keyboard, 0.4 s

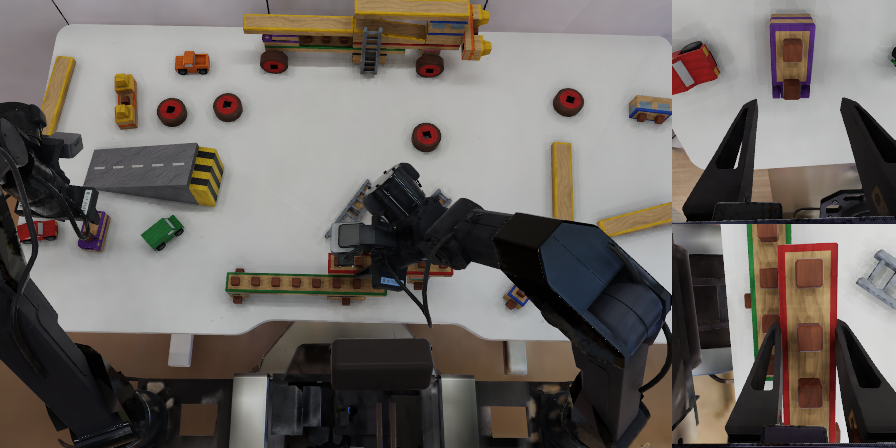R 43 865 229, -50 87 0, 2 1 100, 31. L -401 864 300, 0 100 0, 100 0 -9, 53. Camera 954, 0 95 32, 100 0 0

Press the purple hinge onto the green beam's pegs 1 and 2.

R> a1 f5 s18 x31 L> a1 f36 w3 k1 e1
